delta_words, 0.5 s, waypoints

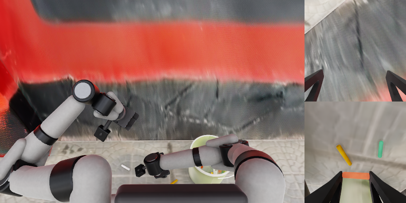R 54 959 397, 25 97 0, -21 5 98, 39. L -118 638 495, -1 82 57, -83 -33 46, 89. Camera 1050, 0 75 66, 100 0 0

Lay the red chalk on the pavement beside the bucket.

R left 40 down 69 near 8 tipnear 1 ccw 1 tipleft 3 close 5 L open 1
